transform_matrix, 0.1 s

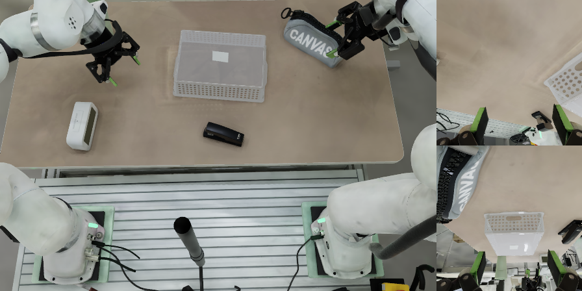R 455 -343 188, 6 57 -82, -99 11 0, 82. L 406 223 116, -18 -35 -92, 66 -73 15, 82. Camera -182 -28 1085, 35 -1 -94, -2 -100 0
right matrix: -0.088 -0.994 0.064 0.455 -0.812 0.109 0.574 -0.343 -0.577 -0.002 -0.816 0.188; gripper: 0.082
left matrix: 0.726 0.663 -0.183 0.406 0.582 -0.734 -0.350 0.223 -0.366 0.148 -0.919 0.116; gripper: 0.082

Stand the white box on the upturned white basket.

right matrix: -0.087 -0.994 0.064 0.455 -0.812 0.108 0.574 -0.343 -0.578 -0.002 -0.816 0.188
left matrix: 0.860 0.483 -0.166 0.374 0.437 -0.865 -0.247 0.261 -0.263 0.140 -0.955 0.117
